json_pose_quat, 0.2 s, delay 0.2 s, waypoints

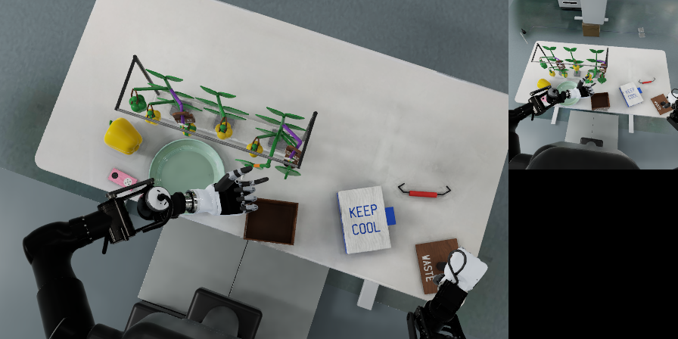R 402 -480 57, 7 16 -98, 90 -43 0, 69, tips -27 104 191, -29 190 206, -38 125 157, -59 130 148, -79 136 140. L 440 41 204, 76 -58 31, 3 -44 -90, 93, tips 8 88 194, 4 212 193, 23 127 151, 45 133 146, 66 138 140. Camera 279 -9 1560, 12 5 -99, 35 -94 0
{"right": {"position": [0.402, -0.480, 0.057], "rotation": [0.049, -0.842, -0.532, -0.075], "gripper": 0.069, "thumb": [-0.027, 0.104, 0.191], "index": [-0.029, 0.190, 0.206], "middle": [-0.038, 0.125, 0.157], "ring": [-0.059, 0.130, 0.148], "little": [-0.079, 0.136, 0.140]}, "left": {"position": [0.440, 0.041, 0.204], "rotation": [0.233, -0.346, 0.477, -0.774], "gripper": 0.093, "thumb": [0.008, 0.088, 0.194], "index": [0.004, 0.212, 0.193], "middle": [0.023, 0.127, 0.151], "ring": [0.045, 0.133, 0.146], "little": [0.066, 0.138, 0.140]}}

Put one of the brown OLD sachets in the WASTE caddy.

{"right": {"position": [0.402, -0.480, 0.056], "rotation": [0.049, -0.841, -0.533, -0.075], "gripper": 0.075, "thumb": [-0.027, 0.105, 0.190]}, "left": {"position": [0.461, 0.003, 0.222], "rotation": [0.082, -0.571, 0.288, -0.764]}}
